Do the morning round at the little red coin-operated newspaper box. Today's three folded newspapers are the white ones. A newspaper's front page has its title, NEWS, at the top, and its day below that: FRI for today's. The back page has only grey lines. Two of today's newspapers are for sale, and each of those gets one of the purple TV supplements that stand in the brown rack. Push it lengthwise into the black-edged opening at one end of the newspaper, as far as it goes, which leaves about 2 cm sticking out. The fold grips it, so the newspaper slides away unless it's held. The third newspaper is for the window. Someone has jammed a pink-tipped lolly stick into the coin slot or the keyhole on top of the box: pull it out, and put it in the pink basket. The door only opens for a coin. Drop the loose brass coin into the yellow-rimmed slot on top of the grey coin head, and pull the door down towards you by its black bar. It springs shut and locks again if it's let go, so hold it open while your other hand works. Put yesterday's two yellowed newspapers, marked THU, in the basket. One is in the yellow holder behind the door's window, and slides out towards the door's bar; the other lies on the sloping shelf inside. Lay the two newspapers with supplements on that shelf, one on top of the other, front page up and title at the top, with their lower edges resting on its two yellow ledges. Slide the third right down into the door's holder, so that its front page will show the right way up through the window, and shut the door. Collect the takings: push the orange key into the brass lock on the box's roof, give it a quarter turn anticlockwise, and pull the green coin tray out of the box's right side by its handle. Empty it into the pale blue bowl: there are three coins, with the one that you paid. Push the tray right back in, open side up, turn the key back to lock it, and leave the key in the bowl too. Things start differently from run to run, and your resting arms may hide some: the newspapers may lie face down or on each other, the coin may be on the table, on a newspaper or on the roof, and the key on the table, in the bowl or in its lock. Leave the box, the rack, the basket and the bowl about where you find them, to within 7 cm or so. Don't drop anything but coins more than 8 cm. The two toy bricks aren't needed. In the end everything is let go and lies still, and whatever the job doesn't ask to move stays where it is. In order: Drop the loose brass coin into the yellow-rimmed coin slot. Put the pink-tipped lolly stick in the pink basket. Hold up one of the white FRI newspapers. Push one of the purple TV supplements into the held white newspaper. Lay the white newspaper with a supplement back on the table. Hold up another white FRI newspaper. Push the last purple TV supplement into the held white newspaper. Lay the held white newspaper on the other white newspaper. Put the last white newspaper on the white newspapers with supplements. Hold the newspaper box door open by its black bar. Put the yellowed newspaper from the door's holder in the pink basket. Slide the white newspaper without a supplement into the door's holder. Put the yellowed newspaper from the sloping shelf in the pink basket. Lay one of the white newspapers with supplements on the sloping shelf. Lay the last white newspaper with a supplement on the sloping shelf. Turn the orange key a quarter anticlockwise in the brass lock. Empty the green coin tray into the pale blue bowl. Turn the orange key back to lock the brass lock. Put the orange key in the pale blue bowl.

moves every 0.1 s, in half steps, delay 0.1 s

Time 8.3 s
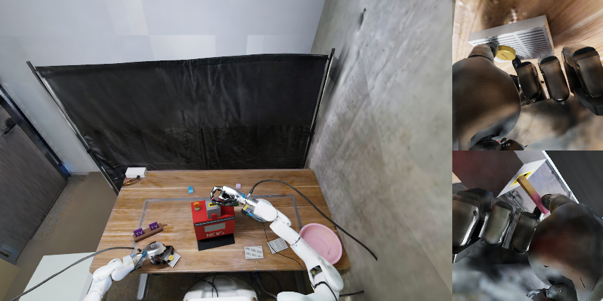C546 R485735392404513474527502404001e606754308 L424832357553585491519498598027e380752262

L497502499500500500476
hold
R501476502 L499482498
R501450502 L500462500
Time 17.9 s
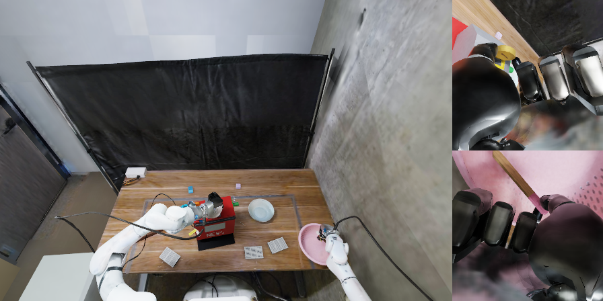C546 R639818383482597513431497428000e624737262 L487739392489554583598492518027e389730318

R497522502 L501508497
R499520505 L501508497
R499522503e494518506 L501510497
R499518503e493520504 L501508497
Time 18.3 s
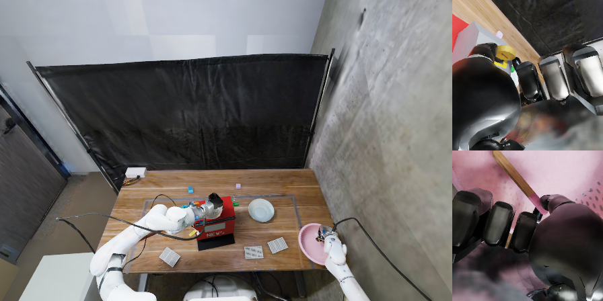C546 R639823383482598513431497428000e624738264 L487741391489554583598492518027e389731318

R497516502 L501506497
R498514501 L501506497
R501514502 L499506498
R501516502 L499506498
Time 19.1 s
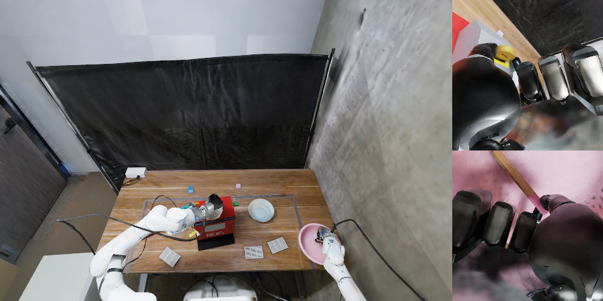C546 R639828383482597513431496428000e623741265 L487742391490554583598492518027e389732317

hold
R498498501500502500540 L500502500500500500514
R500500500500502500540 L500502500500500500512
R497500499500500500540 L500500500500500500510
R499500498500500500535
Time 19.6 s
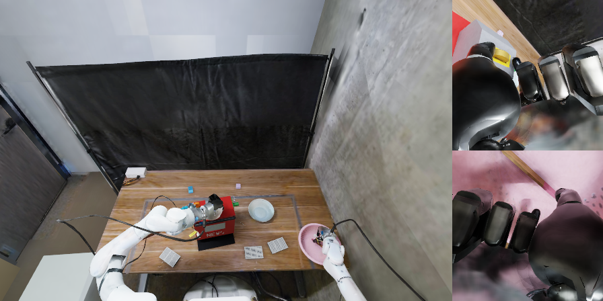C546 R639827384482597513430497428047e623741265 L487742391490554583598492518033e389732317

R500500500500500500522
R500500500500500500507
hold
hold
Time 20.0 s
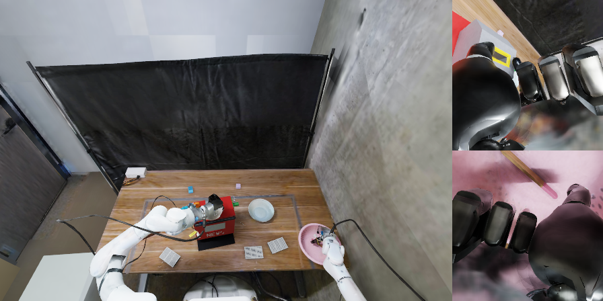C546 R639828383482597513430496428068e623741265 L487742391490554583598492518034e389732317

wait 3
R500476500
R500454500
R504442502 L501476483
R504440502 L504452467
R501440502 L504434465
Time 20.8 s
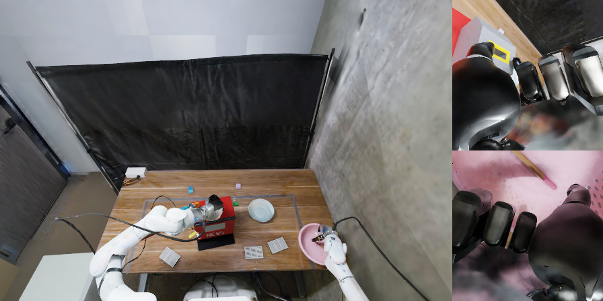C546 R638818383481597512430496428068e624738263 L487739387490556582598492517034e389730317

R499440503 L503432466
R487446505495494496500 L484456473500492493500
R476452507490490492500 L465478481496482486500
R462464511487486487500 L446512492490474480500
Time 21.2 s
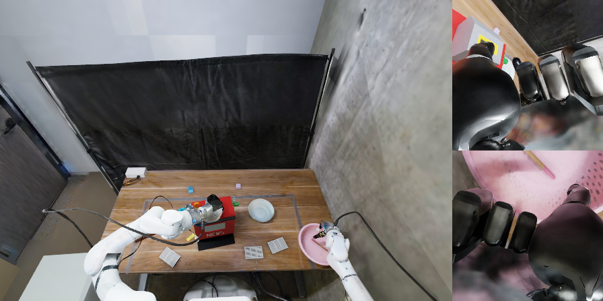C546 R636809383482598509432495427068e625735264 L486730382489557582597489521034e386725316

R452478510485482486500e504480537 L442534500491474477500
R444486508485480486500e502484538 L437548503489472478500
R442488509486480488500 L437550500487472478500
R443486506486480485500 L437548500489474478500
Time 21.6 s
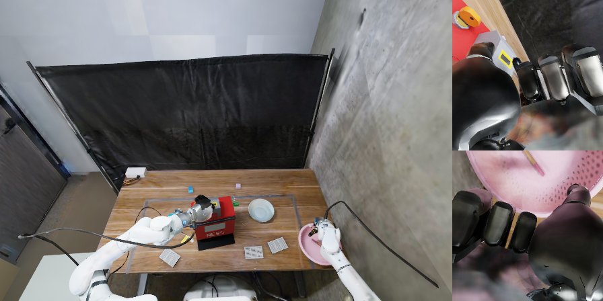C546 R627805385491600497441493420068e626730271 L474734382483564575588476540034e378729301

R445488502485480483500 L438550502490474480500
R443492499486480485500e498484539 L437554500489474481500e496552423
R445492498486480485500e496490535 L440554501489476478500e505564430
R441494495488480488500 L439552504489474478500
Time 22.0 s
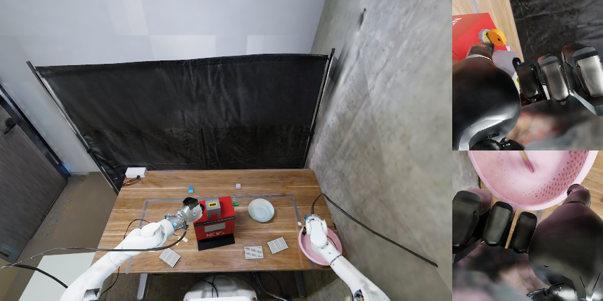C546 R616802385503599487451490413068e626724279 L462743383480570568576466556034e375736285

R444490496492478486500 L437554503489474478500
R447494490493478488500 L439554504490474480500
R445498486494480490500 L439554504490474480500
R444500485495482491500 L441552503490476480500
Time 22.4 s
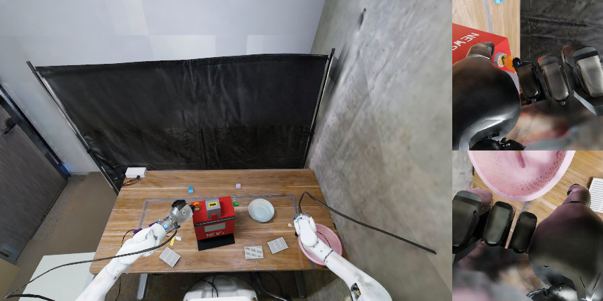C546 R605801383514597482463488408068e625721284 L450751385480577561559460570034e378747273

R443502483496482493500e498518508 L442552504490476480500
R446502483498482497500e498524501 L441552507490474480500
R444506480499482498500 L441552507490474480500
R447506478500484500500 L443552506490476480500
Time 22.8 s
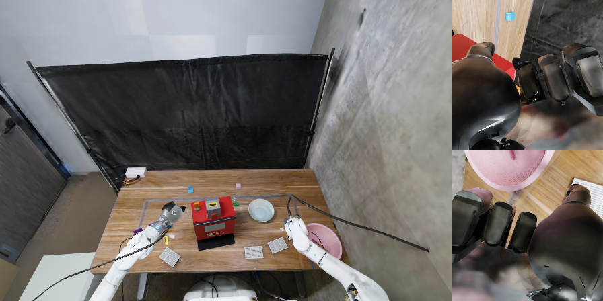C546 R595801380520596482475488404068e625725285 L438761387481583553540458581034e382756264

R446508476500486500500e497538488 L443552506491476482500
R450508479501486502500e494552483 L442552509491474482500
R442512477501486506500 L444552508491474482500
R447510478503488505500 L445554510491476482500
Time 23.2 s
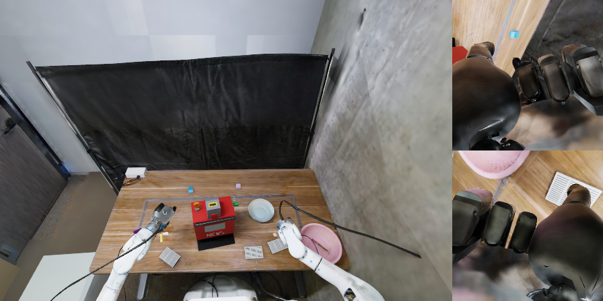C546 R584803376521597485485488402068e624731283 L427770389483588545519458589034e387762259

R447510478502490508500e492544479 L447556509491476482500
R447514478502490508500e490554476 L447554509491474482500
R447514478503492510500 L450554509491474482500
R447514478503492510500 L449556512491474482500
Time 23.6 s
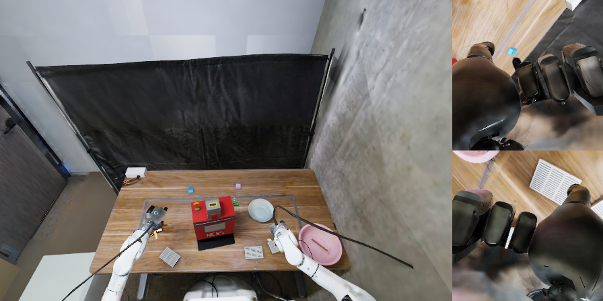C546 R574804372518598489492491401068e623738279 L416780391488592538498462592034e391766256

R447514478502492511500 L449556512490474483500
R445514479502492511500e489536481 L450552514490474483500
R447514481502492511500e486538480 L452550517491474482500
R448516480502494511500 L456546517492476484500
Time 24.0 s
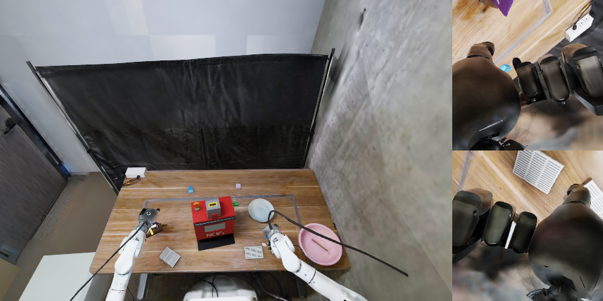C546 R564806369511599493499493400068e622743277 L405790393493595530476470592034e395770257

R459512485503494510500 L463540515493480485500
R465510488501496509500 L470532513493484488500
R482508490 L484518508496490493500
R485504495500498504500 L488514507499492494500
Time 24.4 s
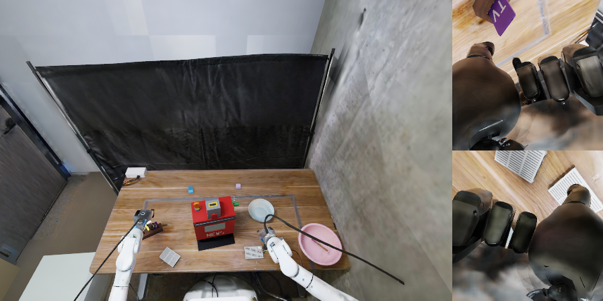C546 R556808367505600494502494400068e620747274 L398798396499597524462477589034e398773261

R484504496 L488516507497492495500
R483504494500498504500 L485518507497490495500
R485504495 L490512506498492497500
R488504496 L491512505498494497500
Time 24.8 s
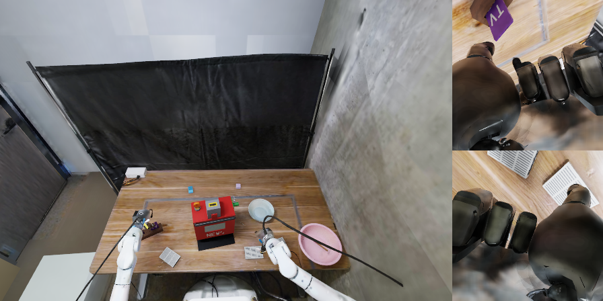C546 R553809366503600495504495400068e619748274 L395800397501597523456480587034e399774262

R488504496501498502500 L491512505498494497500
R487502498 L490512503497494495500
R488504496499500503500 L490512503497494495500
R493502497 L495506503
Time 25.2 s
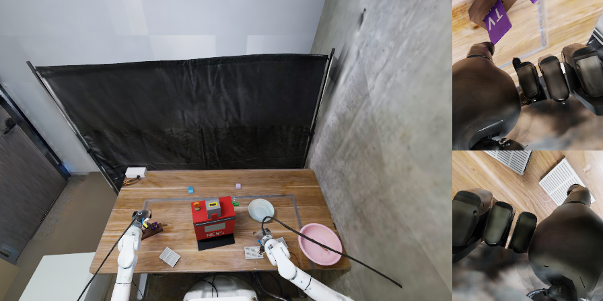C546 R551809365501600495505495400068e619749274 L393803398503598521452483586034e400774264

hold
hold
hold
hold
R500528500501498502517 L501530502501500502493
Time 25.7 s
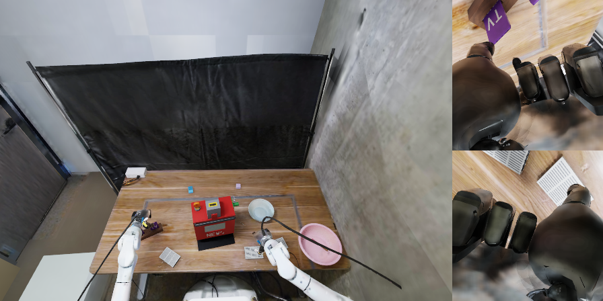C546 R550810365501600495505495400068e619750274 L393803398503598521450483585034e401775264

R500554500501496502517 L500556504503498501493
R503574493497498499508 L507576503
R502572492 L506576506
R499548494497498499500 L505548504
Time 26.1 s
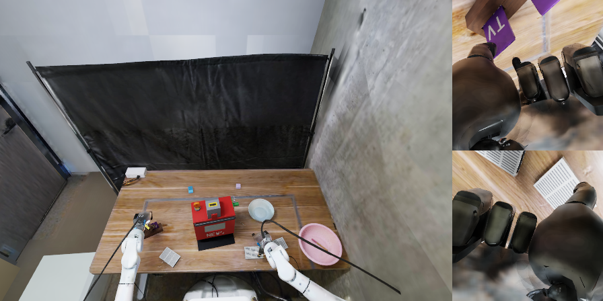C546 R550819366500600496506496400085e618752272 L393813400503597523449482584029e403776264

R500538496 L503520501
R501536502
R501540497
R499532498
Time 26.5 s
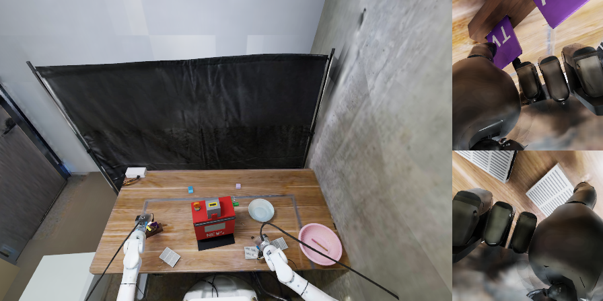C546 R550827365500600496507496400085e616754271 L393817400503598522449483584029e404776264

R499526498
R500520500
R500518500
R500516500
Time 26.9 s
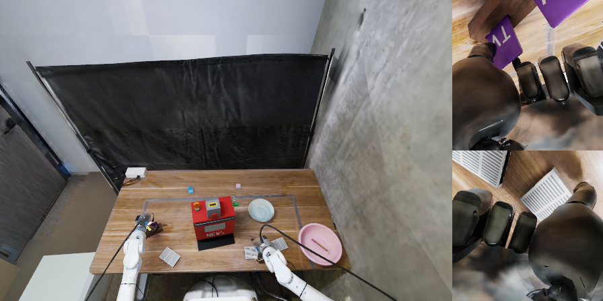C546 R550832365500600495507495400085e615756270 L393817400503598522450482585029e404776264

R500516500
R500516500
R500510500
R500504500
